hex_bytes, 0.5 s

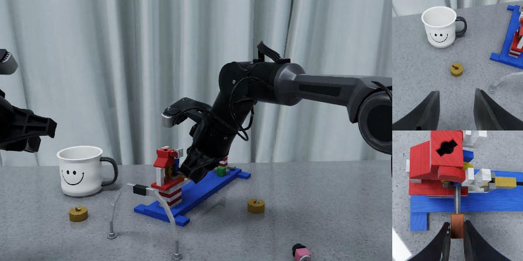R 1 279 720, -33 84 43, 53 -21 82, 11. L -246 170 559, 12 57 81, 99 1 -16, 32. Camera 369, 0 27 96, 100 0 0

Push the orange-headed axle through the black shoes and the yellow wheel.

8068078077AB7CD7BAFFF800800800800800800AEB
